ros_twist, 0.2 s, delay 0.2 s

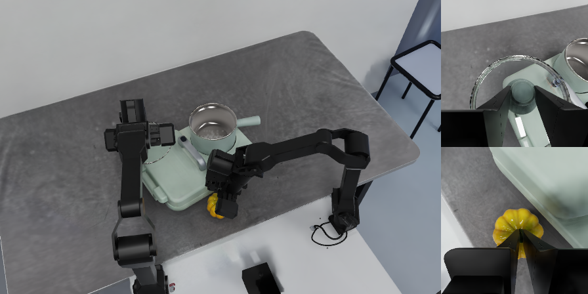R 205 17 74, 21 31 -93, 84 -54 1, 3. L 397 178 241, 66 -21 -73, -30 -95 1, 25. Camera -376 296 1184, 54 -26 -80, -42 -91 1

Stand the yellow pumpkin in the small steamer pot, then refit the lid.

right_twist: {linear: {x: 0.001, y: -0.001, z: 0.061}, angular: {x: 0.00, y: 0.00, z: 0.00}}
right_gripper: {position: 0.000}
left_twist: {linear: {x: 0.000, y: 0.000, z: 0.000}, angular: {x: 0.00, y: 0.00, z: 0.00}}
left_gripper: {position: 0.000}
